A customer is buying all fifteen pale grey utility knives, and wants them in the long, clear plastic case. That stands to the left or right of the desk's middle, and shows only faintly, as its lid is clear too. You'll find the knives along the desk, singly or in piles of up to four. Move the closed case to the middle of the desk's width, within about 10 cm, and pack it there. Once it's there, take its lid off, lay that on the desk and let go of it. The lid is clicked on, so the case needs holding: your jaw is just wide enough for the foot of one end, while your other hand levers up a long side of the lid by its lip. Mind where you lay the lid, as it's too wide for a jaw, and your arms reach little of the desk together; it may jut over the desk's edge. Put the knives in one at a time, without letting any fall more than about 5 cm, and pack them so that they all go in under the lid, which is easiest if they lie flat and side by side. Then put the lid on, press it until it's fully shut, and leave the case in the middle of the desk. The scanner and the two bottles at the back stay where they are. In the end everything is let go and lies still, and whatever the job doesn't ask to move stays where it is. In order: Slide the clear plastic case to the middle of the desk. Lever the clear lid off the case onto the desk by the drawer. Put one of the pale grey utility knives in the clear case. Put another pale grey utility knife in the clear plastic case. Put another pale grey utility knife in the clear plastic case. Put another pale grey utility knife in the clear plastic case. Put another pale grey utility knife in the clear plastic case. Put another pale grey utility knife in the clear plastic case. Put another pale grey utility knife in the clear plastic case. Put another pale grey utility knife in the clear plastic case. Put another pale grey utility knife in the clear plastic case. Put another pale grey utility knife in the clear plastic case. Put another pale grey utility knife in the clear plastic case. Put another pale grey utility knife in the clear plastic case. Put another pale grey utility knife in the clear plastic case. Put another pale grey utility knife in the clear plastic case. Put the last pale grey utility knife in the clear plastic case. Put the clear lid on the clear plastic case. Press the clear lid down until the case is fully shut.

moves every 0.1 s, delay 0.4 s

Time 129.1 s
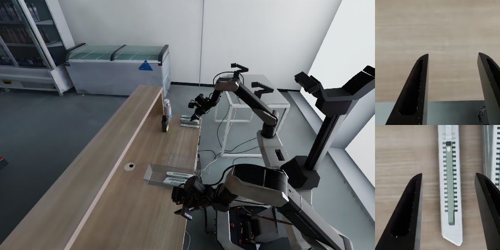C539 R510699510436576511519501598035 L491685332430571512517500599033

hold
R505512500
R510523499501499499500
R515536498
R516543497500499497500
R512532497499499497500
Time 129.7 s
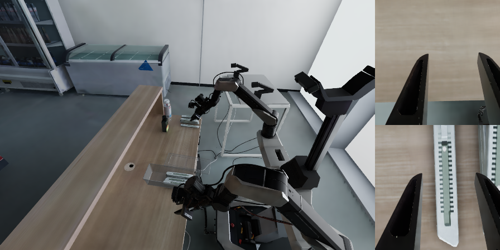C539 R510699511436576511518501598035 L491685332430571512517500599033

R508526497499499497500
R504522499
R502514500500500500465
R502509499499500499465
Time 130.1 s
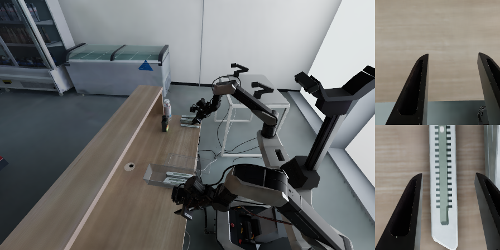C539 R513708511435575512517499599035 L491685332430571512517500599033

R501503499500500500479
R500502499500500500479
R502502499500500499479
R501486495
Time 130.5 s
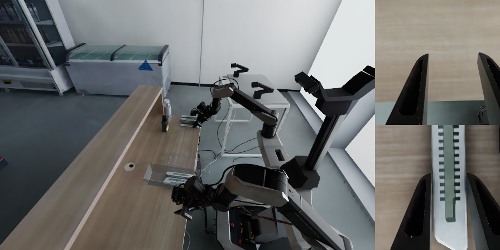C539 R515716510437577511516500599022 L491685332430571512517500599033

R499469492
R496460477
R488455464501499503490
R486458452501498503490
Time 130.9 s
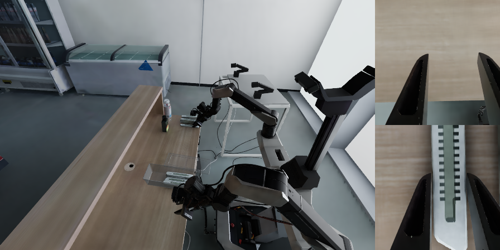C539 R515716511437577511516500599022 L491685332430571512517500599033

R487461450
R488469453
R489476456
R492484462
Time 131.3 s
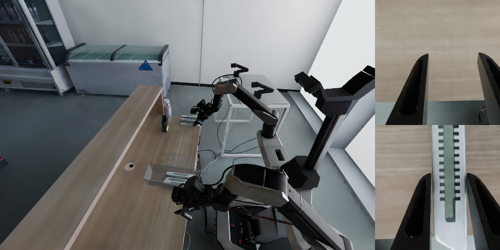C539 R515706502439578511518500598022 L491685332430571512517500599033

R493490462
R493492460
R493494460
R493495459
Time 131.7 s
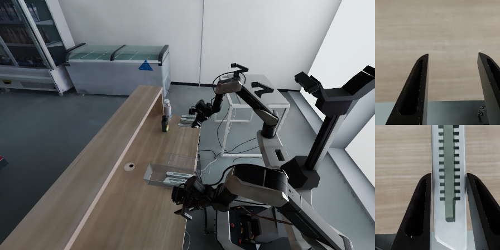C539 R511697486438577511517500598022 L491685332430571512517500599033

R493496459
R493496460
R494496459
R493496459500499500490
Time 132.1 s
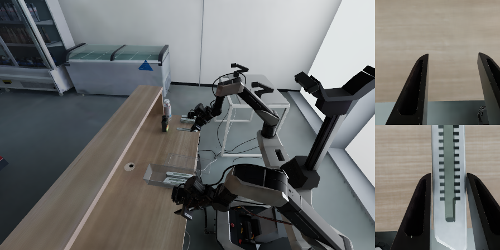C539 R509696473438577512517499598022 L491685332430571512517500599033

R493496460
R492496459
R493497459
R494499460
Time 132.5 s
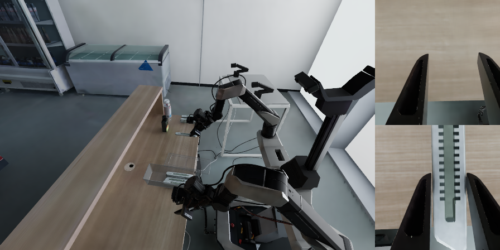C539 R508695459438578512518499598022 L491685332430571512517500599033

R493499459
R493498459
R494498460
R494498459
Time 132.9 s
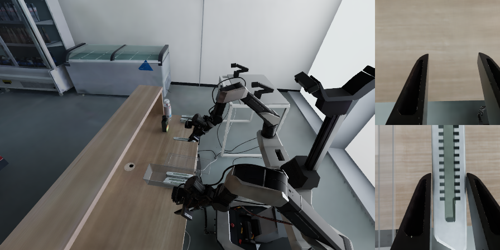C539 R505694445438578512518499598022 L491685332430571512517500599033

R494499458
R494499460
R495499459
R494499459
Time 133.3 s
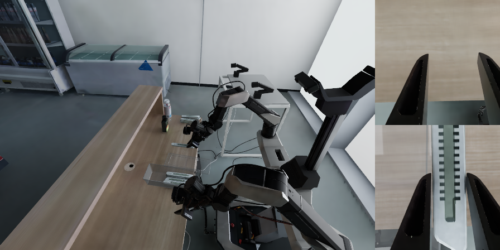C539 R503694432438578512518499598022 L491685332430571512517500599033

R494499460
R495499459
R495500459499499500490
R495500460
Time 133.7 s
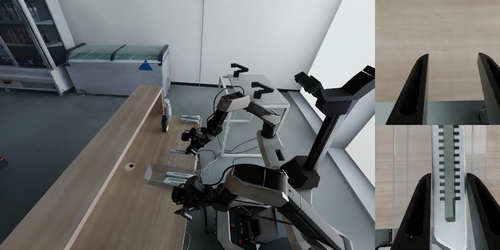C539 R501693418438578512518499598022 L491685332430571512517500599033

R495501462
R496502465
R497502469
R498502476
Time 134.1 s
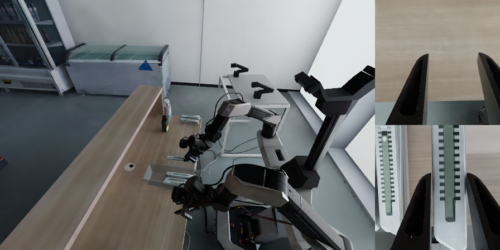C539 R499693404438578511517500599022 L491685332430571512517500599033

R499505481
R499506485
R500506487
R500505489
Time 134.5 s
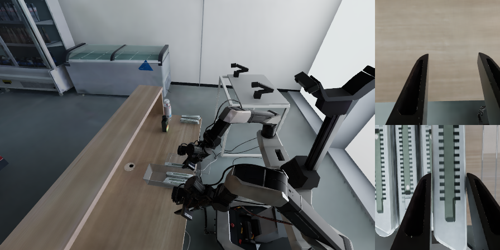C539 R497693393438578510517500599022 L491685332430571512517500599033

R499504490
R499503490
R500503490
R500503490
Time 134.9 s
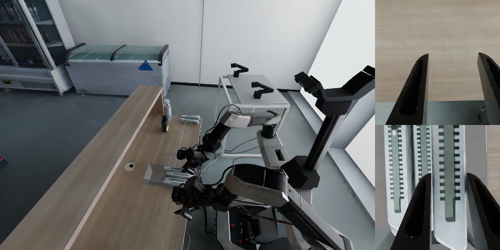C539 R496695388438578510517500599022 L491685332430571512517500599033

R500502493
R500500496
R501499498
R500497497
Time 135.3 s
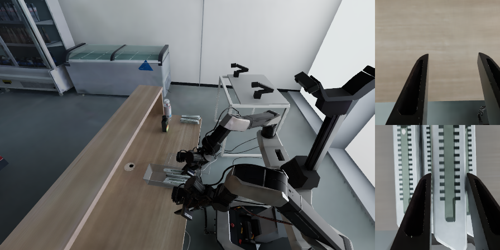C539 R496697385438578510517500599022 L491685332430571512517500599033

R500497498
R500497498
R500498498
R501499498
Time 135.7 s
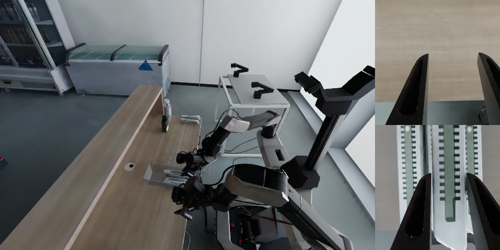C539 R496698385438578510516500599022 L491685332430571512517500599033

hold
hold
hold
hold
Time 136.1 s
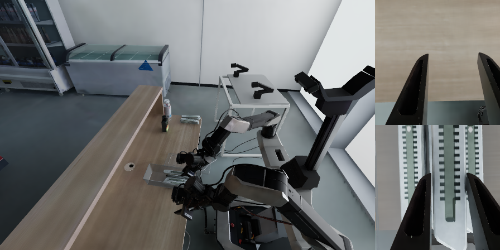C539 R496697384438578510516500599022 L491685332430571512517500599033

R499507500
R499514499
R499522500
R500528501
R501526502
R501522502
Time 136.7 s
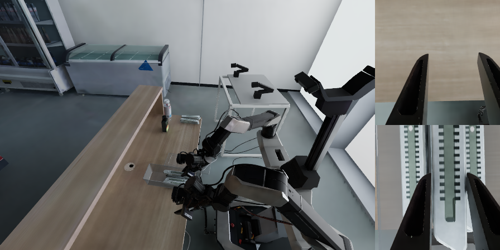C539 R496698384438578510516500599022 L491685332430571512517500599033

R500512502500500499514
R499506502500500499505
R498502502
R498500502
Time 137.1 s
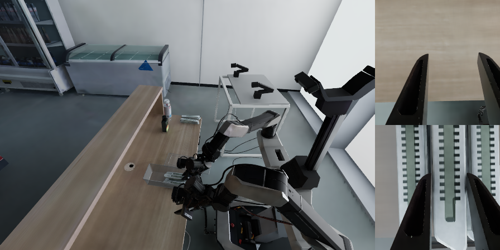C539 R496705383438578510516500599022 L491685332430571512517500599033

R499502503
R499502503
R499502502
R500484501
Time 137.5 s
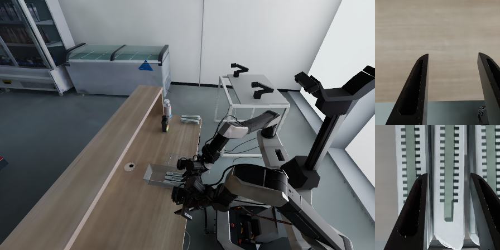C539 R496707383438578510516501599027 L491685332430571512517500599033

R500465500
R499456508
R497453516
R500469529
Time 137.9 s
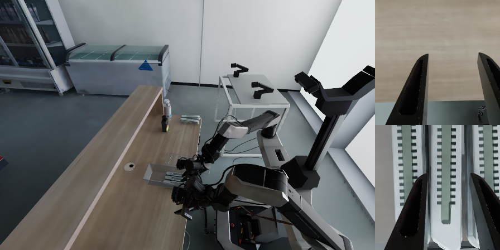C539 R496708384438578510517500599027 L491685332430571512517500599033

R501482538500502501500
R502491535
R502493534
R503494535
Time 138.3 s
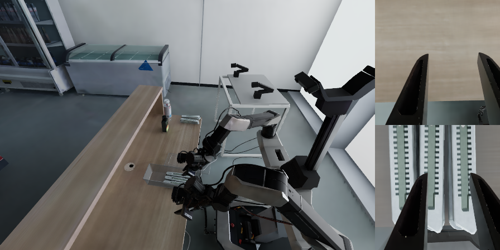C539 R497698386439579510516500599027 L491685332430571512517500599033

R503494538
R502492540
R503493540
R503494540500502501500
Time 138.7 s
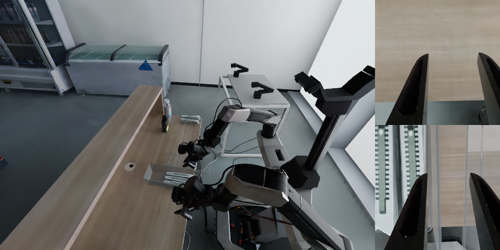C539 R498696400439579511517499599027 L491685332430571512517500599033

R503494540
R503495540
R503495539
R503495540
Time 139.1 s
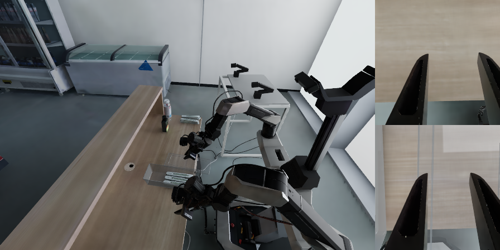C539 R499695414439579511517499599027 L491685332430571512517500599033

R504495540500502501500
R504496539
R504496540
R503496540
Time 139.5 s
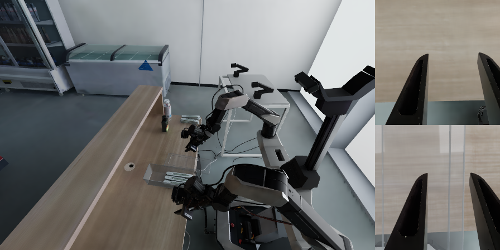C539 R501695429439579511518500598027 L491685332430571512517500599033

R504496540500502501500
R504496540500503501505
R504496541501502501505
R503496540
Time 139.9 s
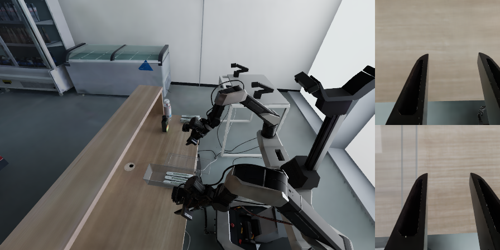C539 R502695443439578511518500598027 L491685332430571512517500599033

R504497540
R505497540
R505497540
R504497541500503501500
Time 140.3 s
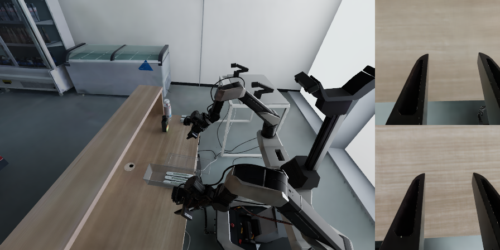C539 R504695457439578512519500598031 L491685332430571512517500599033

R504497541
R504497539
R504498540
R503498541
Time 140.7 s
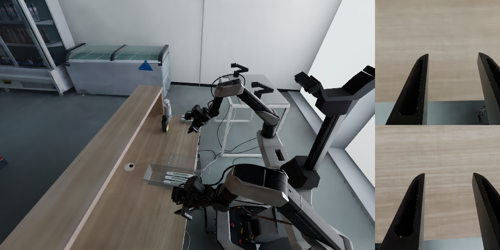C539 R505695471439578513520500598031 L491685332430571512517500599033

R503498540
R504499540
R505500540500502500500
R505500540
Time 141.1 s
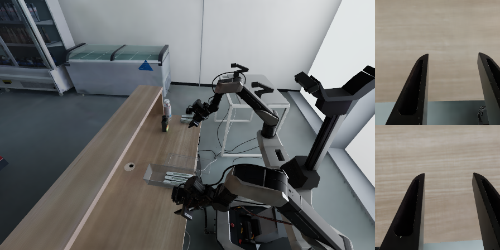C539 R506693485438577513521500598031 L491685332430571512517500599033

R505502540
R504503539
R504503537
R504503525
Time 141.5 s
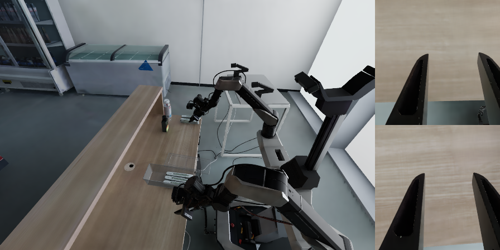C539 R508693500437577514522500598031 L491685332430571512517500599033

R503506519
R502508516
R502509515
R503509514
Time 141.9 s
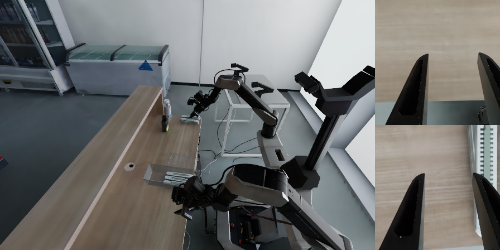C539 R509693512437577514522500598031 L491685332430571512517500599033

R503507511
R502506508
R501504507
R501504507
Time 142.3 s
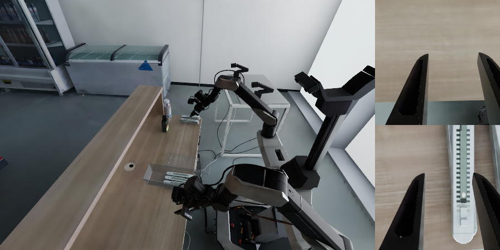C539 R509695519437577514523500597031 L491685332430571512517500599033

R501504508501501500500
R501504507
R501503504
R500501502
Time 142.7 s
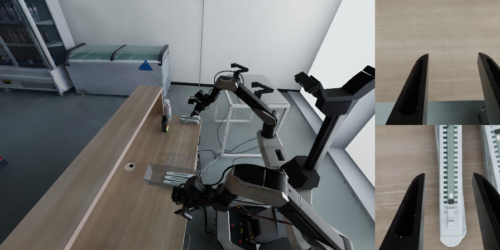C539 R510697522438577514523500597031 L491685332430571512517500599033

hold
hold
hold
hold
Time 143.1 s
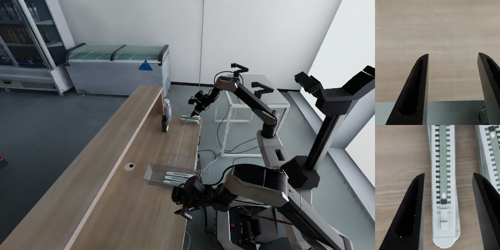C539 R511699524438577515524500597031 L491685332430571512517500599033

R504508499
R508516497
R510526496499500500500
R510531495
R507528497
R505523497
R502513498499500499469
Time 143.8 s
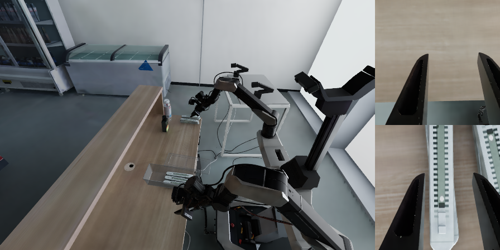C539 R510699524436575516523499597031 L491685332430571512517500599033

R501506498499500499469
R501502499499500500479
R500501499499500500479
R500502499499500500479
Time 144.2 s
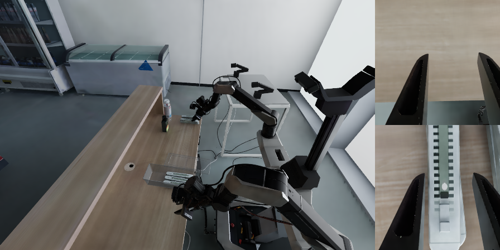C539 R513710523437576516524500597027 L491685332430571512517500599033

R500485495
R499469490
R496466478
R489466470
R489474464
